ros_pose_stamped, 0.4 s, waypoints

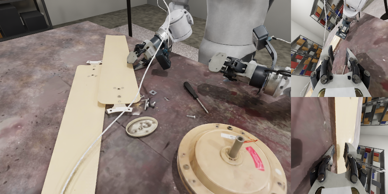R 429 -142 21, 87 -17 -47, 41 -29 87, 28. L 331 135 105, 17 -98 -4, -71 -9 -70, 38. Camera 806 355 384, -51 -57 -65, -74 67 0
right_pose: {position: {x: 0.4286, y: -0.1415, z: 0.0212}, orientation: {x: 0.714, y: 0.473, z: 0.367, w: 0.363}}
right_gripper: {position: 0.0276}
left_pose: {position: {x: 0.3310, y: 0.1346, z: 0.1049}, orientation: {x: 0.335, y: -0.639, z: 0.659, w: 0.212}}
left_gripper: {position: 0.0384}

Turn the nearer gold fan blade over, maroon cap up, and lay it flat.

right_pose: {position: {x: 0.4341, y: -0.1460, z: 0.0213}, orientation: {x: 0.714, y: 0.472, z: 0.366, w: 0.365}}
right_gripper: {position: 0.0000}
left_pose: {position: {x: 0.3310, y: 0.1349, z: 0.1048}, orientation: {x: 0.335, y: -0.639, z: 0.659, w: 0.212}}
left_gripper: {position: 0.0380}
